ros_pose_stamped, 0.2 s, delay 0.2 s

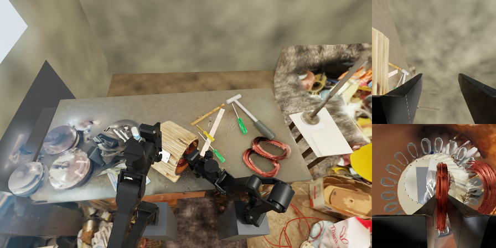R 253 68 118, 67 71 -23, -13 -20 -97, 8. L 259 161 363, 95 -26 -16, 15 -5 99, 47. Camera -119 45 990, 54 2 -84, -1 -100 -3
right_pose: {position: {x: 0.2535, y: 0.0679, z: 0.1180}, orientation: {x: -0.734, y: 0.275, z: -0.242, w: 0.572}}
right_gripper: {position: 0.0078}
left_pose: {position: {x: 0.2591, y: 0.1607, z: 0.3633}, orientation: {x: 0.606, y: 0.459, z: 0.395, w: 0.516}}
left_gripper: {position: 0.0467}

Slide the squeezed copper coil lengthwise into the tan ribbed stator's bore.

right_pose: {position: {x: 0.2538, y: 0.0690, z: 0.0983}, orientation: {x: -0.736, y: 0.276, z: -0.240, w: 0.569}}
right_gripper: {position: 0.0000}
left_pose: {position: {x: 0.2591, y: 0.1607, z: 0.3633}, orientation: {x: 0.606, y: 0.460, z: 0.394, w: 0.516}}
left_gripper: {position: 0.0462}
